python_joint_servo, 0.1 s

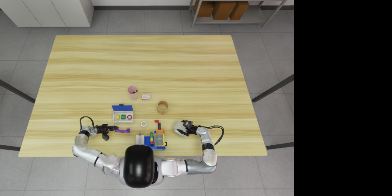R joints -9 -89 36 12 58 -12 55, 248 -249 114, 41 64 -65, -84 54 0, 61. L joints -63 78 -104 23 62 -38 57, 238 178 89, 22 -84 -49, -1 -51 86, 12. Camera 14 -26 1101, 40 0 -92, 0 -100 0
right.servo_j([-0.155, -1.546, 0.633, 0.208, 1.019, -0.207, 0.958])
right.gripper.move(0.061)
left.servo_j([-1.103, 1.365, -1.808, 0.395, 1.083, -0.669, 0.990])
left.gripper.move(0.012)

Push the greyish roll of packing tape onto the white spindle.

right.servo_j([-0.257, -1.655, 0.591, 0.138, 1.073, -0.104, 1.084])
right.gripper.move(0.020)
left.gripper.move(0.005)
